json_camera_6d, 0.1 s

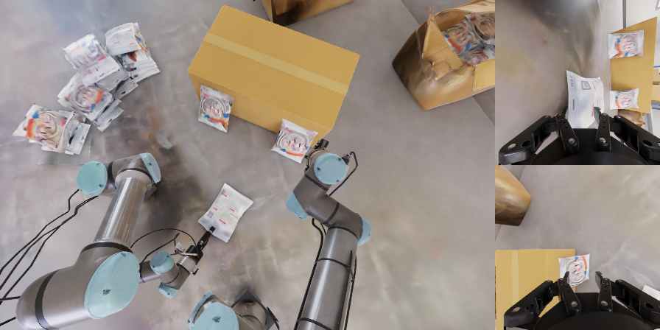R 253 -34 846, 14 -14 98, -37 91 19, 60. L -179 330 1084, 46 -55 70, 33 -63 -71, 59. Camera 1165, 0 -20 -98
{"right": {"position": [0.253, -0.034, 0.846], "rotation": [0.919, 0.387, -0.078, -0.369, 0.911, 0.185], "gripper": 0.060}, "left": {"position": [-0.179, 0.330, 1.084], "rotation": [-0.825, -0.555, 0.107, 0.329, -0.626, -0.707], "gripper": 0.059}}

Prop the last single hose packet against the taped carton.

{"right": {"position": [0.253, -0.034, 0.846], "rotation": [0.919, 0.387, -0.078, -0.368, 0.911, 0.186], "gripper": 0.060}, "left": {"position": [-0.169, 0.317, 1.087], "rotation": [-0.826, -0.552, 0.113, 0.322, -0.627, -0.710], "gripper": 0.060}}
